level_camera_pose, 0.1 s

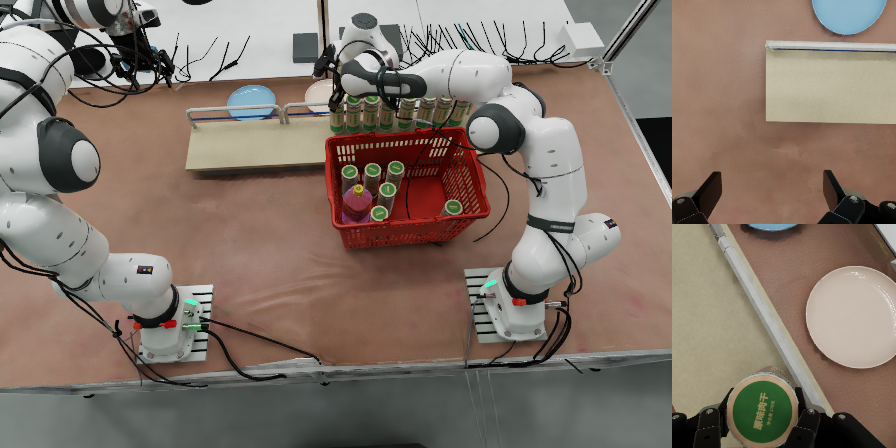R -20 980 943, -24 96 12, 46 0 89, 54. L -535 767 811, 0 100 -9, 100 0 8, 89. Camera 1165, -2 90 44, 100 2 0
R495745486476596512546500589054 L366692453500600491600500508089

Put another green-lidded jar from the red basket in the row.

R495745485477597511546500589013
